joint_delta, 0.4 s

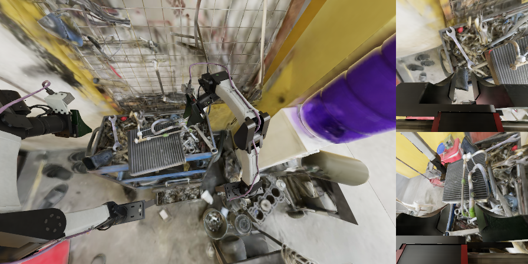R joints 17 130 128 -92 -70 -66, 349 -47 218, -30 89 -34, 88 13 -45, 66. L joints 21 90 89 -59 24 31, 354 386 226, 57 -23 -79, -30 -95 6, 40. Camera 50 -6 731, 40 -15 -90, -17 -98 8

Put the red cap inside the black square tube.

R500498497489500497501 L438547459657401378501
